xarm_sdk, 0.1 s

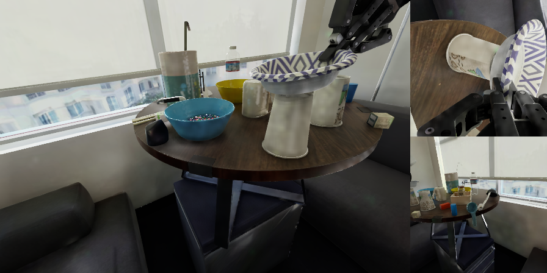R 333 138 169, 24 60 -77, 31 70 64, 11. Camera 193 490 196, 75 -47 -47, -56 -82 -7
arm.set_servo_cartesian([332.7, 137.8, 168.8, 140.0, -1.1, 157.2])
arm.set_gripper_position(110)

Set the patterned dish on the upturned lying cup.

arm.set_servo_cartesian([330.9, 133.9, 159.7, 131.1, -0.8, 156.9])
arm.set_gripper_position(0)
